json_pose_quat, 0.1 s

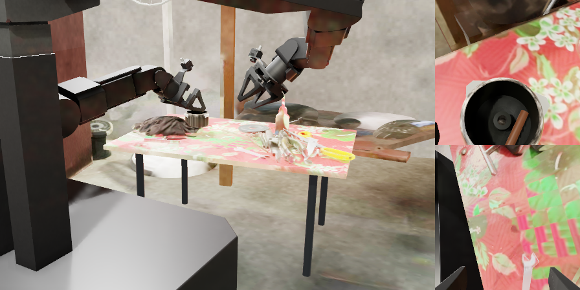R 477 -150 128, -24 65 -72, 88 -16 -44, 59. L 595 97 68, 75 -28 -60, -34 -94 0, 99. Camera -607 -667 361, 84 47 -28, 49 -87 1
{"right": {"position": [0.477, -0.150, 0.128], "rotation": [0.359, -0.757, -0.537, -0.095], "gripper": 0.059}, "left": {"position": [0.595, 0.097, 0.068], "rotation": [0.081, 0.880, -0.155, 0.442], "gripper": 0.099}}

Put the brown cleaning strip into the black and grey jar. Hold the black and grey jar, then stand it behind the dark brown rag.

{"right": {"rotation": [0.358, -0.758, -0.537, -0.095], "gripper": 0.060}, "left": {"position": [0.568, 0.114, 0.101], "rotation": [0.078, 0.873, -0.155, 0.455], "gripper": 0.100}}
